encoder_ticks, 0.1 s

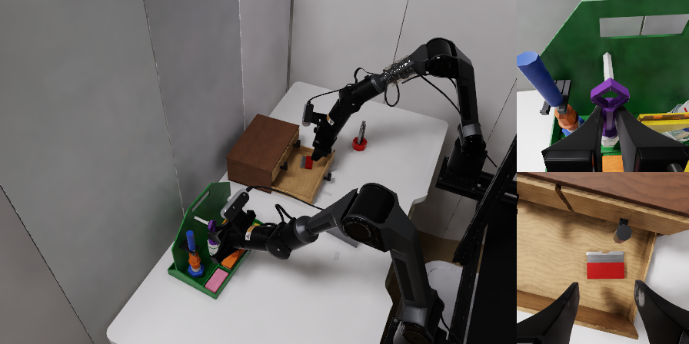R joints 17 113 -68 -3 28 2, 412 -181 68, 33 10 -94, 31 -95 0, 58. L joints -3 115 -55 2 -27 -1, 508 273 127, 87 -7 -49, -8 -100 -1, 13. Camera 95 842 1046, 32 -63 -71, -89 -45 0
2243,3336,1277,2010,2366,2066,58,2010,3352,1424,2076,1743,2035,13

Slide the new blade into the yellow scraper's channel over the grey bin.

2242,3376,1272,2006,2328,2071,59,2008,3364,1404,2077,1751,2034,0
